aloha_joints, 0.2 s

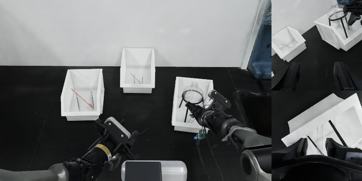R joints 9 115 -77 -25 15 68, 523 -227 85, 71 3 -70, 40 81 43, 33. L joints -39 94 -44 -14 -33 33, 376 35 184, 84 -49 -21, -54 -74 -41, 39. Camera -193 -2 843, 75 1 -66, 2 -100 0
[-0.674, 1.635, -0.760, -0.242, -0.567, 0.569, 0.40, 0.162, 2.014, -1.340, -0.429, 0.255, 1.191, 0.34]

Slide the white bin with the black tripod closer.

[-0.676, 1.635, -0.761, -0.250, -0.572, 0.571, 0.41, 0.165, 2.001, -1.351, -0.422, 0.278, 1.185, 0.34]
